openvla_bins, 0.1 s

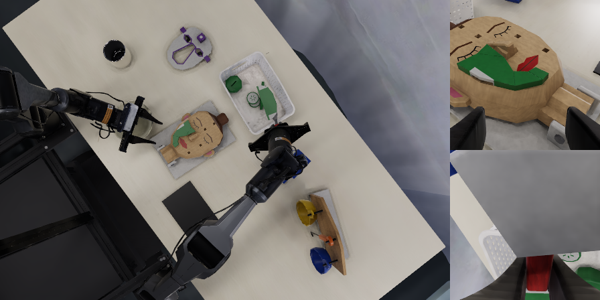R 148 -61 1037, 9 -41 91, -91 33 24, 14. L -206 -52 1087, 84 30 45, -31 95 -5, 52. Camera 1175, 0 -4 -100

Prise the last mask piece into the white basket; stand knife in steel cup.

130 127 125 123 140 121 0 128 128 128 128 128 128 134
